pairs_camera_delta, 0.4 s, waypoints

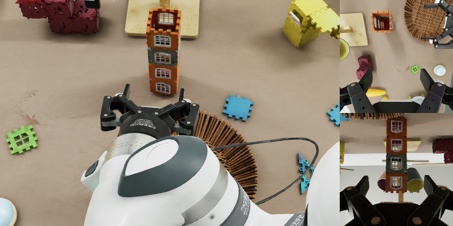R -24 -38 833, 10 -58 81, -99 -9 6, 87. L -107 -192 754, 0 51 86, -11 86 -51, 87. Camera 867, 0 -51 -86

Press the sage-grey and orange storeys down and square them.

R: position x=+4 y=-37 z=+20 rotation rx=-0.2 ry=+0.0 rz=+0.0 grip=-10 | L: position x=+1 y=-1 z=+0 rotation rx=+0.5 ry=+0.3 rz=+0.1 grip=+1
